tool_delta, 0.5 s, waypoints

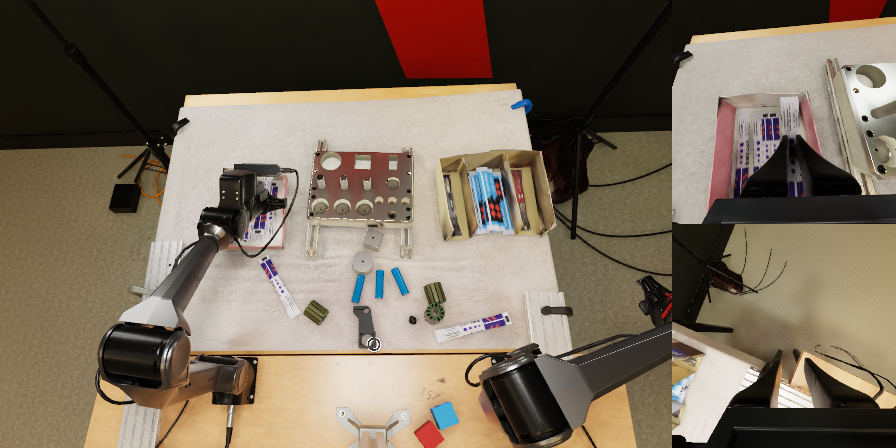R 506 792 126, 29 95 12, 39 0 -92, 28. L -241 860 433, 6 78 62, 100 -1 -8, 9. Camera 955, -8 92 38, 100 8 0

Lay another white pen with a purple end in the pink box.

R500500500500500500501 L458482556505500494491
